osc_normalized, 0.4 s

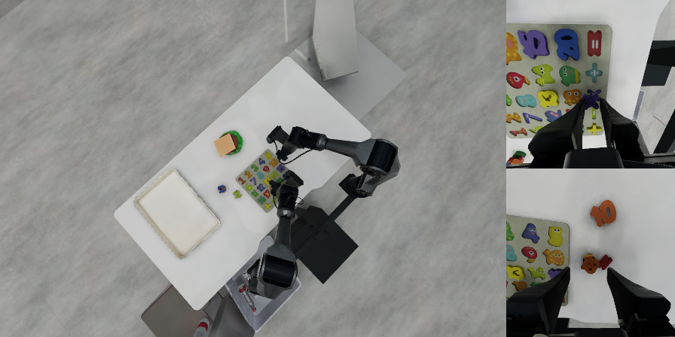R 331 -165 58, 0 0 -100, 11 -99 0, 59. L 202 -10 36, 0 0 -100, -100 -9 0, 24. Camera 290 79 943, 9 -8 -99, -66 -75 0

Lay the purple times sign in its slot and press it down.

[0.000, 0.000, 0.000, 0.000, 0.000, 0.000, -0.21, -0.009, -0.004, -0.028, -0.003, 0.000, -0.027, 0.62]
